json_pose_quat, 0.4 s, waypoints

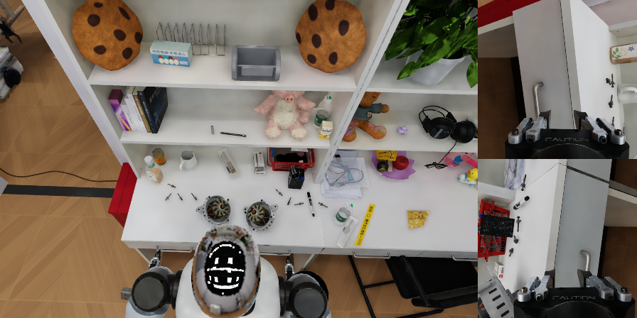R 235 -250 -1, 88 -4 -47, -47 -13 -87, 34. L 229 359 -4, 88 3 -48, 48 -10 87, 35. Camera -143 -26 1368, 57 2 -82, 5 -100 1
{"right": {"position": [0.235, -0.250, -0.001], "rotation": [0.326, -0.637, 0.572, -0.400], "gripper": 0.034}, "left": {"position": [0.229, 0.359, -0.004], "rotation": [0.333, 0.633, 0.581, 0.389], "gripper": 0.035}}

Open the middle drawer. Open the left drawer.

{"right": {"position": [0.212, -0.238, -0.035], "rotation": [0.353, -0.619, 0.605, -0.354]}, "left": {"position": [0.202, 0.360, -0.036], "rotation": [0.357, 0.611, 0.613, 0.353], "gripper": 0.034}}
